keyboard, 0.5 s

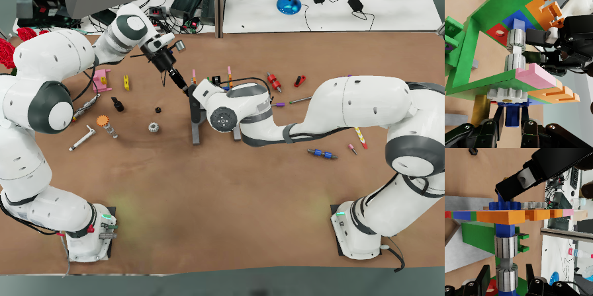R -25 878 600, -9 69 72, -8 -73 68, 48. L -129 890 604, 60 52 -60, 10 -80 -60, 22. Camera 1172, 0 92 39, 100 0 0

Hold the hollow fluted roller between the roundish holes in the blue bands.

R> d1 w1 L> w1
